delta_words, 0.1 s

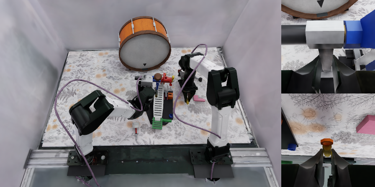R 249 803 435, 1 97 -26, 100 1 9, 14. L 13 764 501, 8 25 96, 100 1 -9, 18. Camera 853, -2 86 51, 100 2 0

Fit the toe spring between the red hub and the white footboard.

R right 45 up 32 away 8 tipaway 1 ccw 1 close 14 L tipaway 0 close 18
